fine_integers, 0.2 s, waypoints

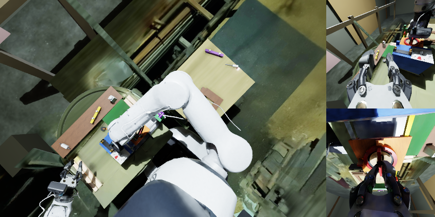R 339 -20 192, -1 0 -100, 100 -3 -1, 9. L 419 271 300, 49 -87 -9, -87 -47 -16, 31. Camera 231 -151 1132, 7 -8 -99, -73 -68 0
33894,-1981,19187,-22504,-21841,194,860,41877,27119,29986,16144,-11313,16161,3067

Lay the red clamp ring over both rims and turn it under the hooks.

33745,-2041,19002,-22537,-21684,277,2118,40879,25189,32081,15848,-11272,15361,6124
